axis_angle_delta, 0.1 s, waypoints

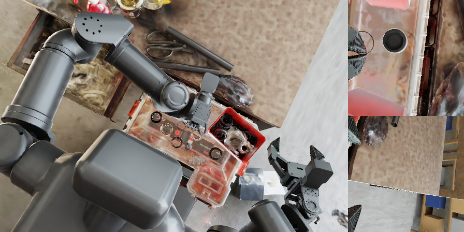R 378 -342 183, 78 21 -58, 27 -96 2, 95. L 291 -51 23, -1 0 -100, 14 -99 0, 3. Camera 148 -50 1061, 12 7 -99, 50 -87 0

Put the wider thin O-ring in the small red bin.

left position: 0.9 0.5 8.0; rotation: -0.34 -0.63 -0.70 0.4; gripper: 0.0
